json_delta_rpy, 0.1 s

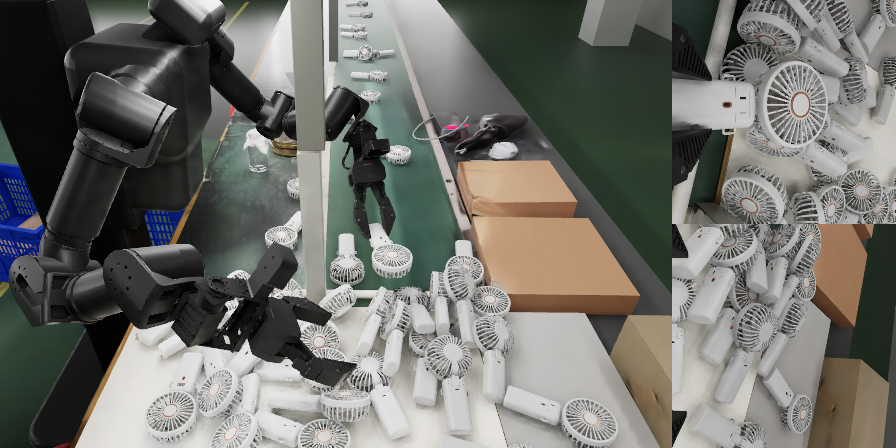R 376 -454 182, 76 30 -58, 36 -93 -1, 108. L 449 -58 126, 17 -68 -72, -97 -25 0, 38. Camera 369 -1012 804, -1 83 -56, 100 1 0

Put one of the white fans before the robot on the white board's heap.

{"left": {"position": {"x": -0.5, "y": -14.4, "z": 0.4}, "rotation": {"roll": 0.0, "pitch": 0.1, "yaw": -1.3}, "grip": 0.00}}
